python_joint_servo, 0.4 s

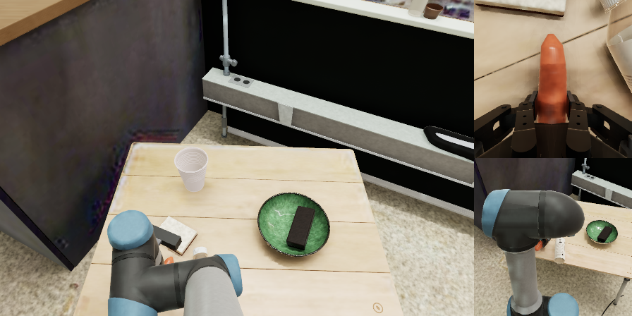R joints -172 -76 127 -141 -90 34, 426 199 25, 0 1 -100, -43 -90 0, 33. Camera 145 27 822, 66 -4 -75, -4 -100 2
arm.servo_j([-2.995, -1.320, 2.217, -2.466, -1.569, 0.591])
arm.gripper.move(0.033)

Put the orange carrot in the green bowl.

arm.servo_j([-2.999, -1.398, 2.186, -2.359, -1.569, 0.587])
arm.gripper.move(0.000)
